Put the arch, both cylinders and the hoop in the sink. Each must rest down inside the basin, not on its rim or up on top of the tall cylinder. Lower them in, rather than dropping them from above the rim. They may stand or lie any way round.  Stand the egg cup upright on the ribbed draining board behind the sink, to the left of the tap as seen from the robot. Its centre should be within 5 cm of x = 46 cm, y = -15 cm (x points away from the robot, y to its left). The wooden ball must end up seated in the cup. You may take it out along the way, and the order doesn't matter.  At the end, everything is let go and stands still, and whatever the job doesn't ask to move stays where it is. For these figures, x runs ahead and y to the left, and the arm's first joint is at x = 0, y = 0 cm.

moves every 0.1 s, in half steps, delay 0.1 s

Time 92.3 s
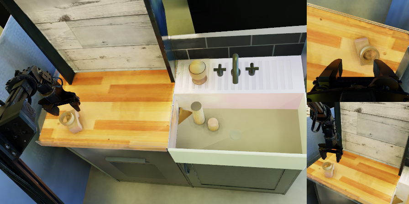C558 R402657342498600501401498487055

R467538496
R486524497
R496510499
hold
R499498504
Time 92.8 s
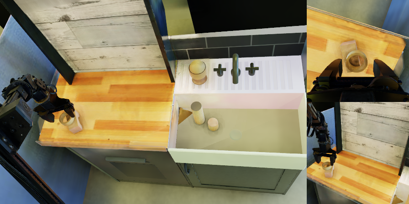C558 R397662341499600499401498484055

hold
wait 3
R501522498
R504544495
R506540490
R505524487
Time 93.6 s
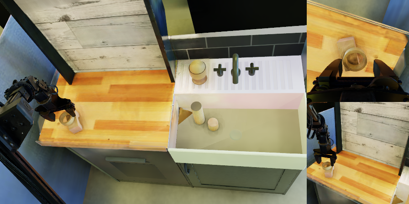C558 R396666343497600502401497485055

R504508491496500499460
R502502494498500499460
R502504494498500499460
R502502494498500499462
R502502494498500499462
